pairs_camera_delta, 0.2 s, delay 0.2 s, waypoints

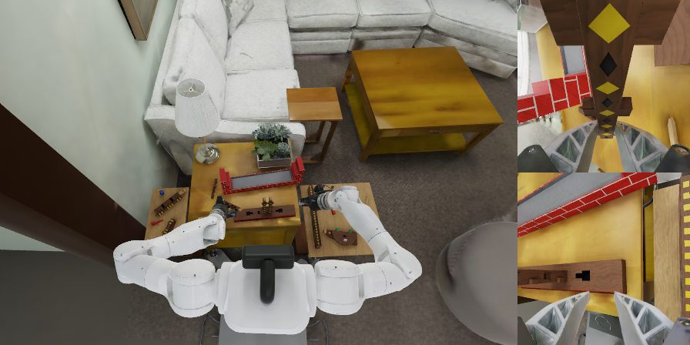R 219 164 1348, -48 17 86, 87 20 45, 31. L -188 159 1387, 1 -26 97, -1 97 26, 14. Camera 1389, -1 -50 -87

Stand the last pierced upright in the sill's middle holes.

R: position x=+11 y=-4 z=-4 rotation rx=+3.7 ry=+0.1 rz=-3.6 grip=-1 | L: position x=+9 y=+3 z=-3 rotation rx=+0.3 ry=+1.1 rz=-4.3 grip=-14
